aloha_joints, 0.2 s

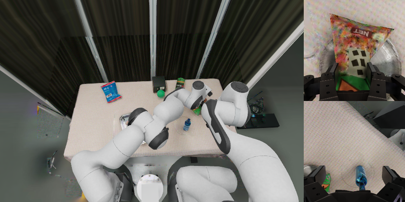R joints 0 -42 -18 -157 -13 116 84, 311 -357 282, 0 0 -100, -68 73 0, 85. L joints -51 65 6 -60 -14 143 -32, 575 -375 42, 18 -29 -94, -80 -61 3, 41. Camera -102 -14 1135, 54 1 -84, 2 -100 0
[-0.889, 1.127, 0.103, -1.049, -0.243, 2.500, -0.552, 0.48, -0.004, -0.730, -0.314, -2.737, -0.226, 2.024, 1.470, 1.00]

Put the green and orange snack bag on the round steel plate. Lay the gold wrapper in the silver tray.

[-0.913, 1.141, 0.127, -1.056, -0.227, 2.531, -0.581, 0.52, -0.004, -0.730, -0.314, -2.737, -0.226, 2.024, 1.470, 0.99]
